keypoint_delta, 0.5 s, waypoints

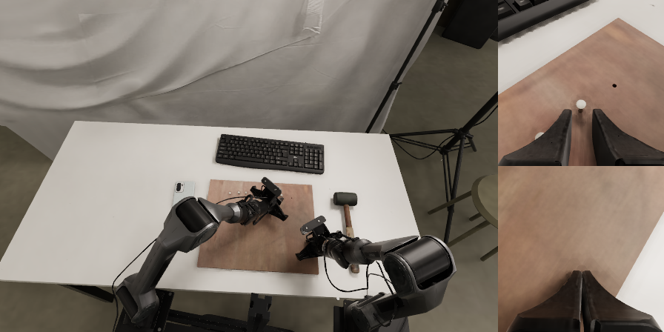R 215 925 316, -22 88 42, 89 0 46, 0. L 119 927 480, 57 62 54, 69 0 -73, 16. Camera 946, 1 83 56, 100 -1 0

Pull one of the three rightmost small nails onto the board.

R508511488508510480508510480 L504497505506496500500496506
